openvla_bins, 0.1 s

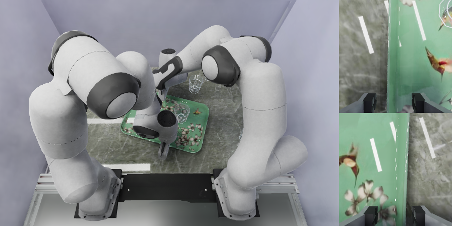R -25 -113 1115, -7 65 76, 23 -73 64, 40. L -10 147 948, 0 45 89, 26 -86 43, 45. Camera 935, 2 -51 -86

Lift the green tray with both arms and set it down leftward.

128 121 117 128 128 128 169 128 123 121 128 128 128 168
